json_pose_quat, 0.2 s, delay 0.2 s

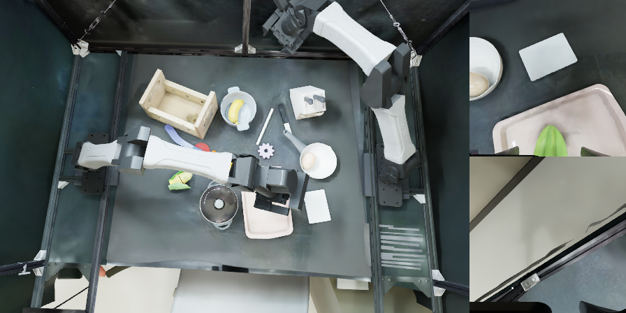R 400 -90 124, 43 11 -90, -53 -77 -35, 72. L -77 -95 80, -11 -53 -84, -97 23 -2, 74. Camera -185 8 983, 23 1 -97, 4 -100 0
{"right": {"position": [0.400, -0.090, 0.124], "rotation": [0.126, -0.922, 0.315, -0.189], "gripper": 0.072}, "left": {"position": [-0.077, -0.095, 0.080], "rotation": [0.217, 0.593, -0.754, 0.181], "gripper": 0.074}}

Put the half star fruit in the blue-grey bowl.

{"right": {"position": [0.400, -0.090, 0.128], "rotation": [0.130, -0.920, 0.315, -0.192]}, "left": {"position": [-0.077, -0.096, 0.080], "rotation": [0.218, 0.593, -0.754, 0.182]}}
